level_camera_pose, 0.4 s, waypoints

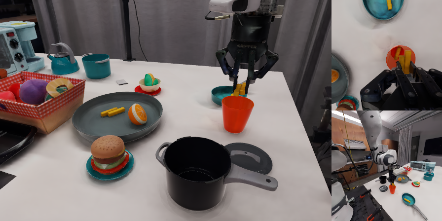R 177 218 483, 0 100 1, 91 0 -41, 23. Camera 339, -1 50 87, 100 2 0
R544554371500600501591500459023

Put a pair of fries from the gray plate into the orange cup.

R544555371500600500591500459000
